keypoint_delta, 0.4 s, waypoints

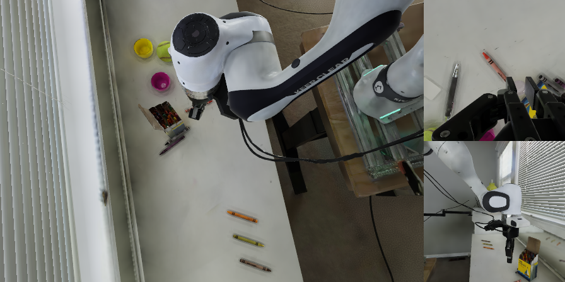R -27 692 230, -1 100 3, -28 2 -96, 18. Camera 800, 0 98 18, 100 0 0

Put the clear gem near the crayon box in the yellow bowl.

R382503621497502476507500510
